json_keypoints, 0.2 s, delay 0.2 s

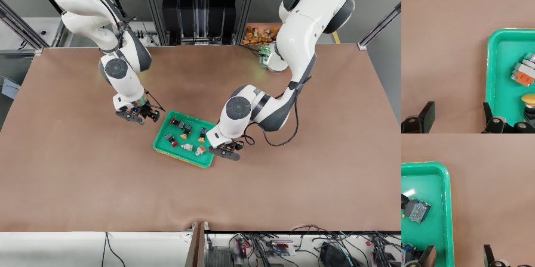R 468 -244 174, 2 0 -100, -35 -94 -1, 53. L 620 128 177, 5 2 -100, -32 -95 -4, 52. Camera 828 26 939, -34 -2 -94, 0 100 -2
{"right": {"points": [465.9, -244.3, 294.3, 481.3, -210.2, 174.7, 455.7, -278.0, 174.0]}, "left": {"points": [613.5, 125.7, 296.4, 608.4, 94.2, 175.3, 631.3, 162.1, 177.9]}}

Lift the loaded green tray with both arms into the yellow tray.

{"right": {"points": [459.1, -258.2, 307.8, 471.3, -223.9, 187.9, 446.4, -291.5, 187.6]}, "left": {"points": [601.4, 137.1, 307.1, 588.6, 103.1, 187.2, 613.4, 170.6, 187.0]}}
